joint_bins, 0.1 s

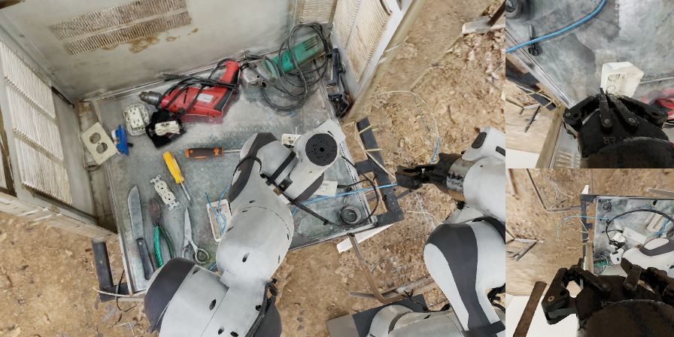R joints -4 -63 -7 -161 -2 126 -12, 345 -358 394, 45 1 -89, -3 100 0, 88. L joints -51 41 6 -99 13 154 -39, 532 -202 68, 30 -7 -95, 34 94 4, 3. Camera 178 42 1255, 28 -8 -96, -27 -96 0

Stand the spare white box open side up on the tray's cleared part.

128 128 128 128 128 128 128 255 128 132 128 129 128 131 127 0
